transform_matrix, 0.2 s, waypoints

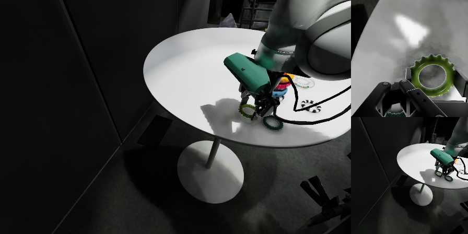R 523 156 23, 2 0 -100, 99 -13 2, 61. Camera 270 530 408, 62 -28 -73, -41 -91 0
matrix: 0.128 0.992 0.018 0.523 0.992 -0.128 0.001 0.156 0.003 0.018 -1.000 0.023; gripper: 0.061

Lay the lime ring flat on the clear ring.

matrix: 0.042 0.999 -0.002 0.499 0.999 -0.042 -0.001 0.142 -0.001 -0.002 -1.000 0.068; gripper: 0.021
